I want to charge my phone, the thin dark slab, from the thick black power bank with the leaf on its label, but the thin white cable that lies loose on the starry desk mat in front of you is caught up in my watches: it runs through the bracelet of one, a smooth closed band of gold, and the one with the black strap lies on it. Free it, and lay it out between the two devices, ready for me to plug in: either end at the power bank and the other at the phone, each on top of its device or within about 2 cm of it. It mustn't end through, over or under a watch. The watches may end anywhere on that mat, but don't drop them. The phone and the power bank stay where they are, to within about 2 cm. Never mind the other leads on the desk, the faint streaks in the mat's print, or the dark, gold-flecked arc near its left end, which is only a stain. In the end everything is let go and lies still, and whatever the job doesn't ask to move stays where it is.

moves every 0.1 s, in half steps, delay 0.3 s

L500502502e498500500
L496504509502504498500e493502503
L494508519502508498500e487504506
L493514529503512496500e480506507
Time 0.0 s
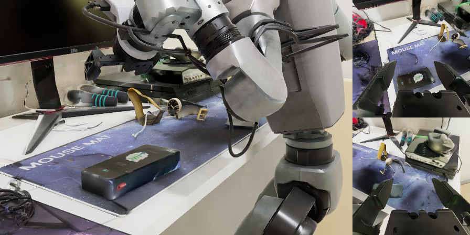C515 R548526527421559512519504598082e601522493 L473528412455560566582499557082e525527380

L489518539503516496500e476508510
L487522548503520494500e469508513
L488524557501524494500e465508514
L490528565499528494500e460506517
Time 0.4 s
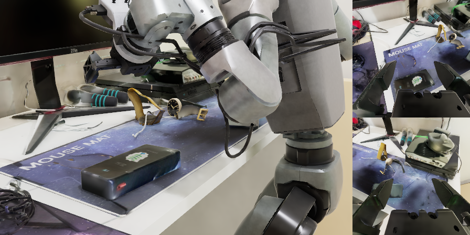C515 R548526527421559512519504598082e601522493 L472530417461559571586495551082e522528382

L493532572497530493500e460506519
L498534577497532493500e457506523
L502536578495534495500e457504525
L506538578491534496500e457502525
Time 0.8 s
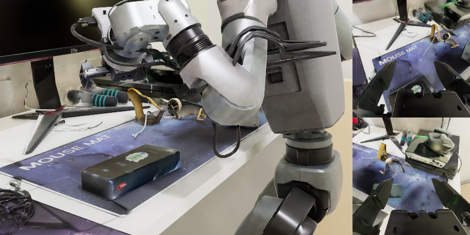C515 R548526527421559512519504598082e601522493 L470534427473559576592492539082e516529384

L510540577488534500500e456498527
L515540574486534501500e456496527
L518540568483534503500e458494527
L517540560481534505500e458492527
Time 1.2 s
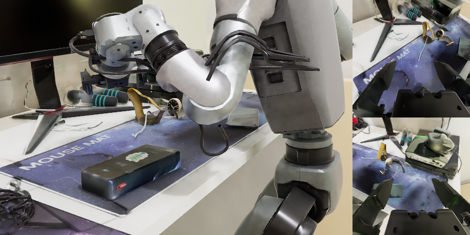C515 R548526527421559512519504598082e601522493 L470540441491562578597489520082e508530389

L519542552480532507500e463490526
L518542544480530507500e467490524
L516538537480526509500e469488523
L513536531482524511500e472488521
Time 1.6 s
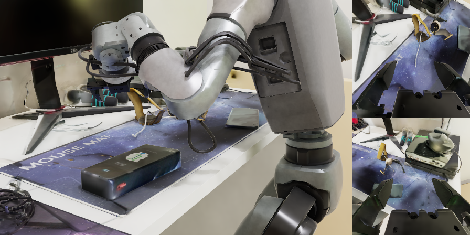C515 R548526527421559512519504598082e601522493 L473547453506569572600491501082e501529393

L510532522484522511500e477488516
L507526518486518512500e479488514
L502518513488514510500e481488513
L500512510492510509500e486492510
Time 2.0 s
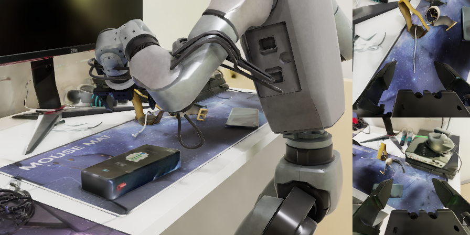C515 R548526527421559512519504598082e601522493 L477555459514577562599494486082e496528397

L497506508495506507500e491494506
L495498505499504506500e493496505
L491492504
L491490504
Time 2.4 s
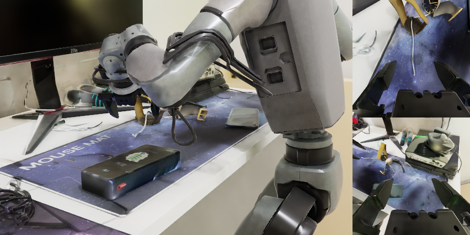C515 R548526527421559512519504598082e601522493 L478559460516582555598495478082e493526399

L491490504
L491490504503500505500
L493492505
L495492503
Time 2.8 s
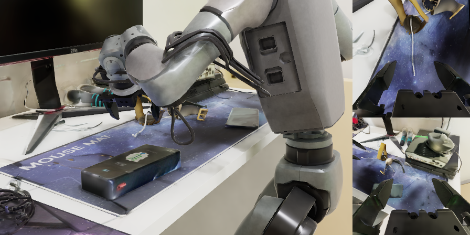C515 R548526527421559512519504598082e601522493 L478560461516583554597496478082e493526399

L498494502
hold
hold
hold
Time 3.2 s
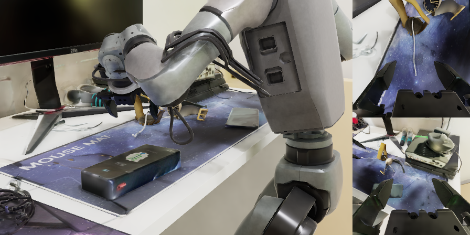C515 R548526527421559512519504598082e601522493 L477559461515582555597498478082e493526400

hold
L501510506500500500460
L504520513500500500460
L505526517500500500462
L505526515500502500481
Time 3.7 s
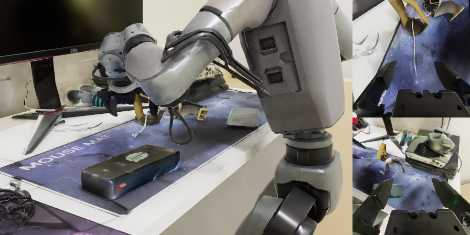C515 R548526527421559512519504598082e601522493 L477559461514582555597498478074e493526400

L505522515500502500493
L506518513
L506516513
L504516513
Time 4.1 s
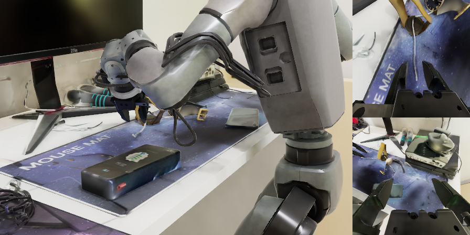C515 R548526527421559512519504598082e601522493 L478562463514582555597498478030e493527401

L504516513
L506516511
L506514511
L506512509
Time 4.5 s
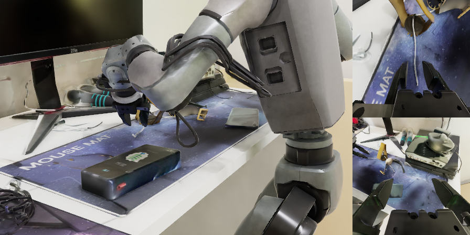C515 R548526527421559512519504598082e601522493 L478565465514583555597498478030e494529403

L504510509
L504510509
L504508509
L504506509
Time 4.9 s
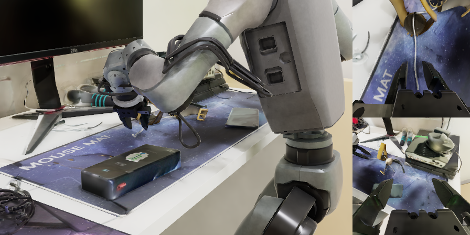C515 R548526527421559512519504598082e601522493 L478567466514583554597498478030e494530404

L506506509
L506508509
L506508509
L504508509
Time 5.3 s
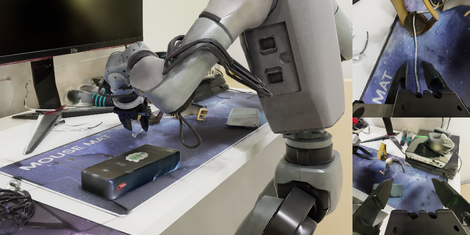C515 R548526527421559512519504598082e601522493 L478568467514583554597498478030e494530404

L504508509
L507508507
L507510507
L509512506
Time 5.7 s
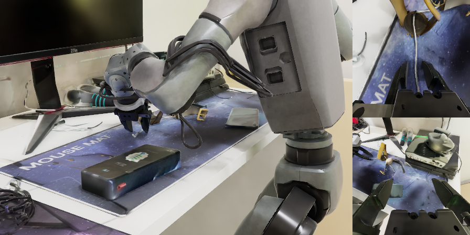C515 R548526527421559512519504598082e601522493 L478569468514583555597498478030e494531405

L509514506
L510514502498500498470
L510514500496500497470
L505514497496498499484
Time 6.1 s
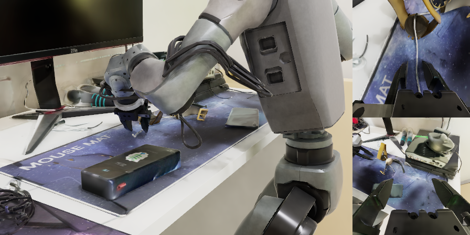C515 R548526527421559512519504598082e601522493 L478569469514582556597500477030e494531406

L503514494
L503514496
L503514494
L503514494494496497498
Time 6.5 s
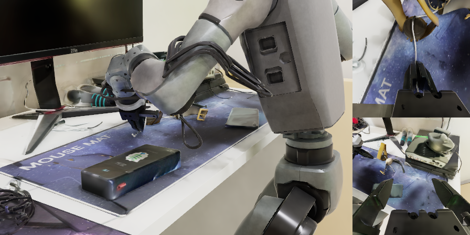C515 R548526527421559512519505598082e601522493 L479569470514581556597500476002e494531406

L505514495496496497498
L505514495
L505512495
L505512495
L505512495
L505512495
L505512495
L505512495
L505512495
L505512495
L505512495
L505512495
L501508484
L499504473
L494500464
L495498462
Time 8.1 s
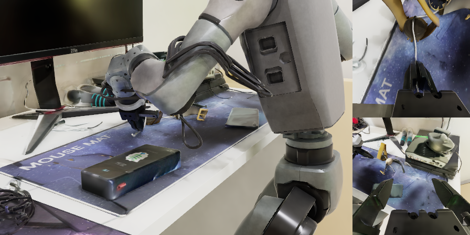C515 R548526527421559512519505598082e601522493 L479569470514581557597500476002e495531406

L494494466
L494492468
L493490470
L494486475
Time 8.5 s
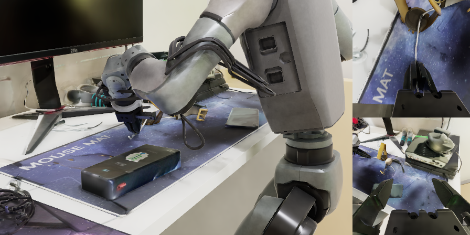C515 R548526527421559512519505598082e601522493 L477569464513583555597500478002e495530402

L492484478
L492484478
L495486483
L493488482
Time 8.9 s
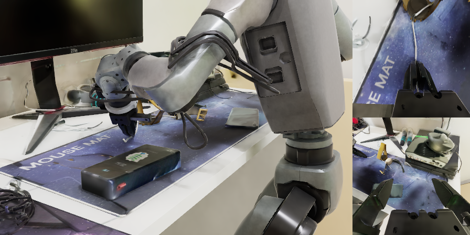C515 R548526527421559512519505598082e601522493 L475568458513583554598499479002e496528398

L491490480
L486490475
L486490475
L486490475
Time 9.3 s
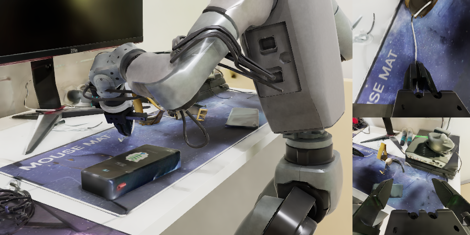C515 R548526527421559512519505598082e601522493 L473567454513583554598499478002e496526395

L487490473
L489490482
L489488482
L491486480504502499498
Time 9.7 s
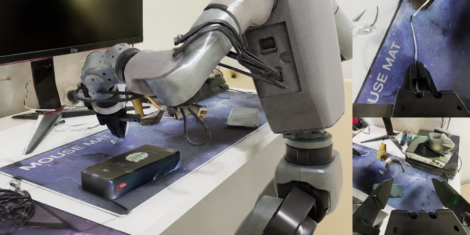C515 R548526527421559512519505598082e601522493 L470566449513583554598499478002e497524392

L489484474504502499498
L488482475507504497498
L486482475509504498498
L489484474508502499498
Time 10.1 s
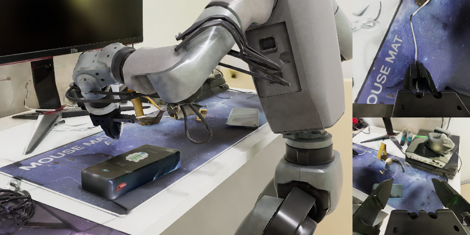C515 R548526527421559512519505598082e601522493 L468565445513583554598498478002e497522390

L489484474506502499498
L490478476508502499498
L492474476511502498498
L494474475511504498498
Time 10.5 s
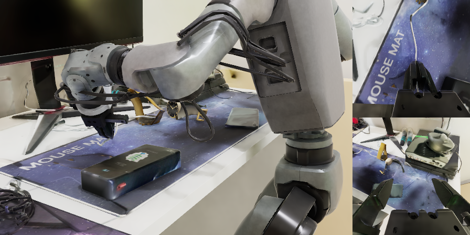C515 R548526527421559512519505598082e601522493 L466563440515581556597498477002e498521388

L494472477511504498498
L494472477511504498498e501474484
L494472475511502498498e501470484
L496472477513504498498
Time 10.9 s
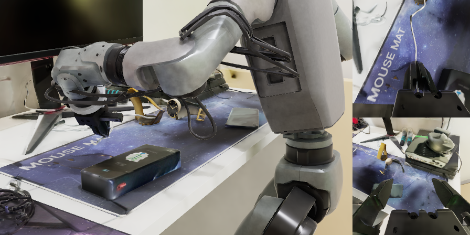C515 R548526527421559512519505598082e601522493 L465560435516579559597498476002e499519386

L498480487513502498498
L502474488513502498498
L509472485513502498498
L511466484515504497498e510472481
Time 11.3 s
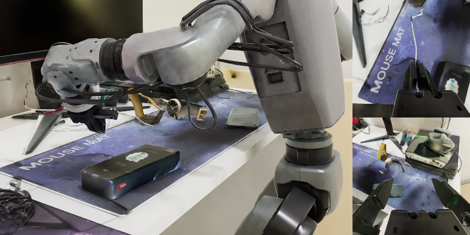C515 R548526527421559512519505598082e601522493 L464557430518576562597498474002e500515383

L511464486516504499498e507468483
L512464488517504497498
L512464490519502497498
L508460487518502499498
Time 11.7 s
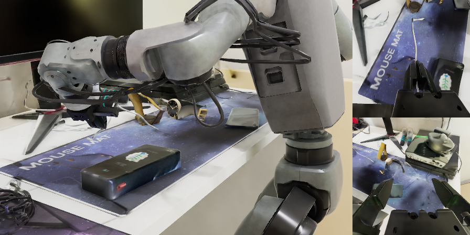C515 R548526527421559512519505598082e601522493 L466554427521572566596497473002e501513381

L506470491512502500498
L500480498508500501498e499480496
L500490502e496482497
L500492502
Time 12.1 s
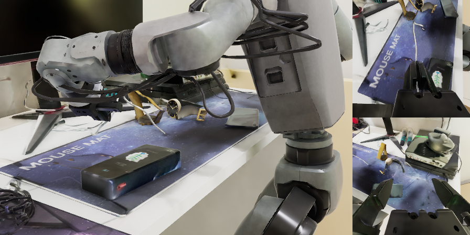C515 R548526527421559512519505598082e601522493 L468549424523567571596497471002e503510379

L499494504
L500494502
L498496500
hold
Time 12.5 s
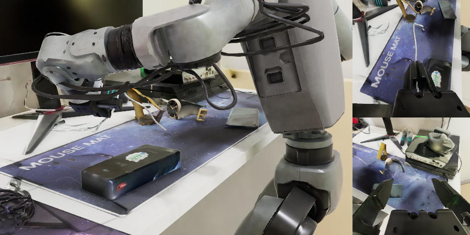C515 R548526527421559512519505598082e601522493 L468548424523566572596498471002e503508379

hold
hold
hold
hold
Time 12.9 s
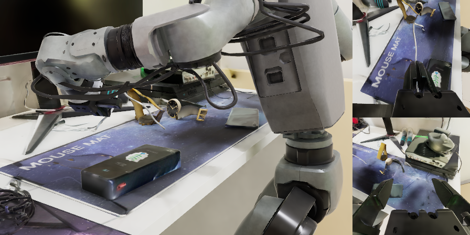C515 R548526527421559512519505598082e601522493 L468547424522565573596499472002e503508379

L511500508500502500498
L520500514500504500498
L527498519502506500498
L527496521
L527496521502506500498e505478493
L526496523e503478494
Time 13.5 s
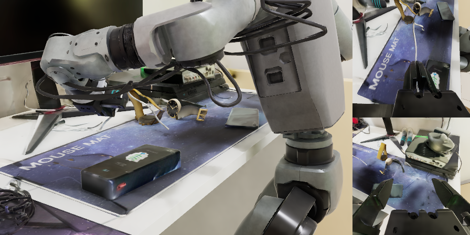C515 R548526527421559512519505598082e601522493 L471548425524565572595498470002e504507378

L528496523502506500498
L526496523
L525496521502504502498
L527496519500504502498
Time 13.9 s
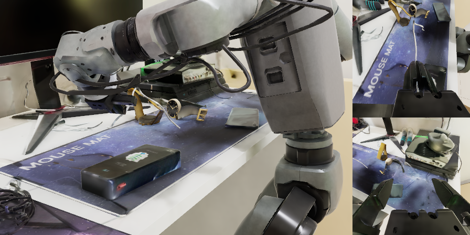C515 R548526527421559512519505598082e601522493 L475547428527565571594498467002e505504377

L527498519500506502498
L527500519
L527502519500506502498
L527502517
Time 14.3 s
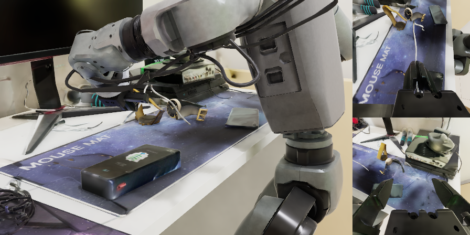C515 R548526527421559512519505598082e601522493 L480547432528565571593498464002e506503376

L527502517500506500498
L528502515
L528504515498504500498
L530506516498504500498
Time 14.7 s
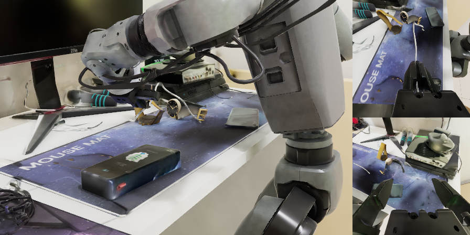C515 R548526527421559512519505598082e601522493 L485547435531564570592499461002e507502376

L527506517498504502498
L532508516498504502498
L532508514498506500498
L532508514
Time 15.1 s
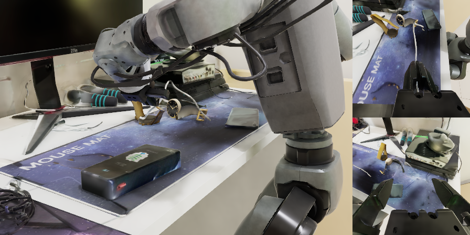C515 R548526527421559512519505598082e601522493 L490546439532564570591499459002e507502375

L532508516498504500498
L530506516
L521518508496502501498
L512530502491500504498
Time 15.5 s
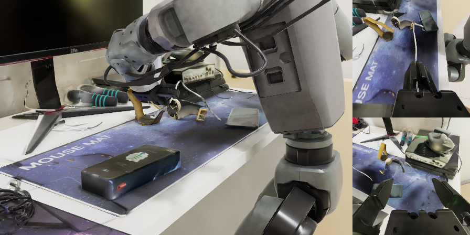C515 R548526527421559512519505598082e601522493 L495547442534564569590499456002e507501376

L507538497489498504498
L507540495489496504498e498512502
L507538495489496504498e500516502
L509534498489498504498
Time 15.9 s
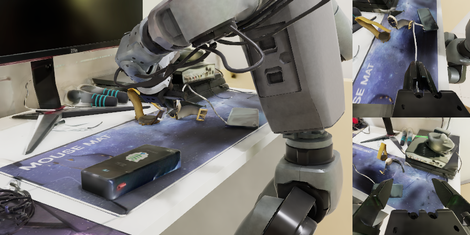C515 R548526527421559512519505598082e601522493 L497550444534566567590499456002e506501376

L509532496491498502498
L507530495492498501498
L505526495494498501498
L503526494493498503498
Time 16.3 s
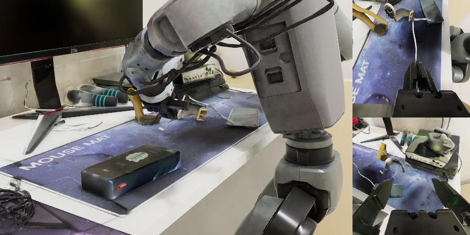C515 R548526527421559512519505598082e601522493 L498555444530571563591499458002e505503377

L503524494493498503498
L503522496493498503498
L505520497494498501498
L505518497
